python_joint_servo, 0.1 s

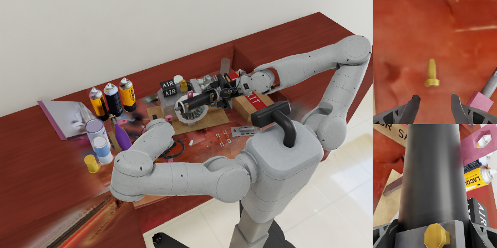R joints -123 45 130 -132 65 15 -1, 410 22 265, 54 64 -54, 71 0 71, 48. L joints 122 26 -101 -125 -140 30 38, 368 275 62, 29 -2 -96, -9 -100 0, 31. Camera -363 525 1178, 57 -31 -76, -48 -88 0
right.servo_j([-2.153, 0.785, 2.274, -2.303, 1.135, 0.257, -0.010])
right.gripper.move(0.048)
left.servo_j([2.121, 0.450, -1.770, -2.185, -2.437, 0.520, 0.657])
left.gripper.move(0.031)

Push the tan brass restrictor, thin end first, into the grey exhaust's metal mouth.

right.gripper.move(0.005)
left.servo_j([2.131, 0.454, -1.776, -2.184, -2.440, 0.519, 0.659])
